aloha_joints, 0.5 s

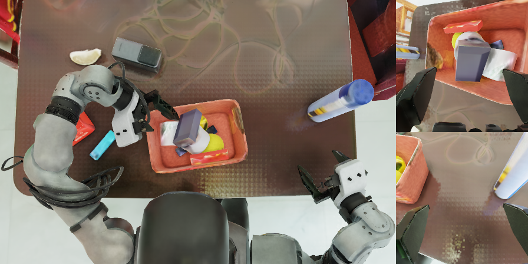R joints 10 -37 -67 -49 15 75 85, 171 -272 162, 72 35 -60, 40 -92 -7, 82. L joints -113 60 -121 31 -57 -80 -73, 244 78 172, -32 -63 -71, -24 78 -58, 73. Camera 144 4 849, 12 -1 -99, 3 -100 1
[-1.979, 1.055, -2.118, 0.537, -1.001, -1.402, -1.267, 0.90, 0.183, -0.650, -1.162, -0.855, 0.253, 1.305, 1.478, 1.00]

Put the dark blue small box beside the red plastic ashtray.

[-1.771, 0.876, -2.037, 0.706, -0.878, -1.511, -1.146, 0.89, 0.183, -0.650, -1.162, -0.855, 0.253, 1.305, 1.478, 1.00]
